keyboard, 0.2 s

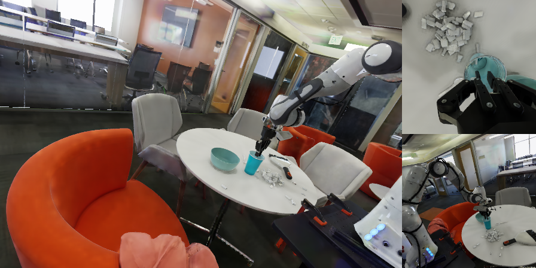R 470 432 1040, 1 100 1, -71 1 -71, 22. Camera 558, 11 37 92, 96 -30 0

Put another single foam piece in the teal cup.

> d45 r5 w3 q1 x1
